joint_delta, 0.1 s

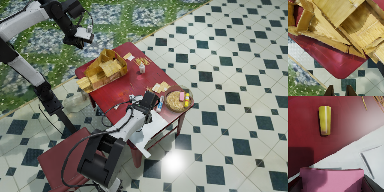R joints 25 92 56 -35 -17 -36, 287 -124 65, 16 39 -91, 90 -44 -3, 55. L joints -1 82 88 -84 3 48, 271 296 232, 22 -6 -97, -75 -65 -12, 12. Camera 46 -456 909, 34 41 -84, 77 -64 0

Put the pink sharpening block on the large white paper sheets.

R356466434501393283489 L500500500500500500499
